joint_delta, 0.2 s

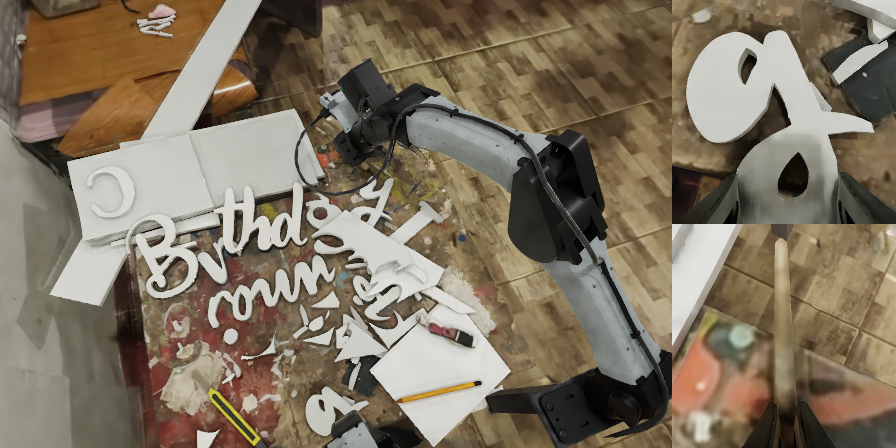R joints 19 149 127 -39 -3 -5, 576 -101 14, 44 21 -87, 42 -91 -1, 10. L joints -96 99 45 -44 -39 -113, 80 74 20, 63 4 -77, 20 -97 12, 48. Camera 131 88 695, 39 -15 -91, -35 -94 0

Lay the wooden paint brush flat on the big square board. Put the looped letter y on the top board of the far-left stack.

R501503505488508496495 L501496502498500501495
